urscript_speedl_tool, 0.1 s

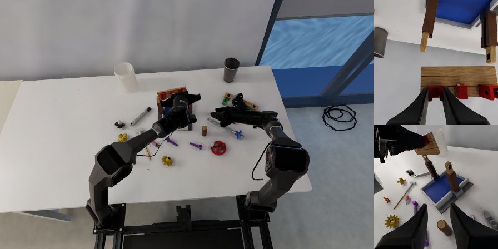R 108 792 500, -81 41 41, 55 33 77, 31. L -43 746 568, -1 53 85, -98 14 -10, 20. Camera 979, -2 87 49, 100 3 0

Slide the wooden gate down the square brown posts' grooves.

speedl(in_tool([0.000, 0.000, 0.000, 0.00, 0.00, 0.00]), a=5) # right
rq_move(176) # right
speedl(in_tool([0.054, 0.005, 0.047, 0.00, -0.01, 0.21]), a=5) # left
rq_move(255) # left
